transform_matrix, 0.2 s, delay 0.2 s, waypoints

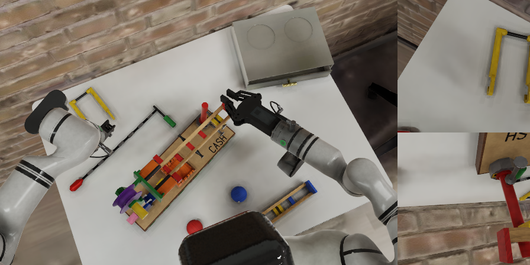R 380 -158 178, 86 44 -26, -41 90 15, 14. L 429 148 89, 24 -3 -97, 46 -88 14, 24. Camera 116 27 990, 25 -11 -96, -39 -92 0
right matrix: -0.304 -0.411 0.860 0.380 0.022 0.899 0.438 -0.158 -0.953 0.152 -0.264 0.178; gripper: 0.014
left matrix: 0.854 0.463 0.238 0.429 0.483 -0.875 -0.029 0.148 0.195 0.140 -0.971 0.089; gripper: 0.024

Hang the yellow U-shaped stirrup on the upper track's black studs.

right matrix: -0.301 -0.405 0.863 0.380 0.014 0.903 0.429 -0.158 -0.954 0.141 -0.266 0.178; gripper: 0.015
left matrix: 0.913 0.273 0.302 0.448 0.262 -0.962 0.077 0.148 0.312 0.009 -0.950 0.055
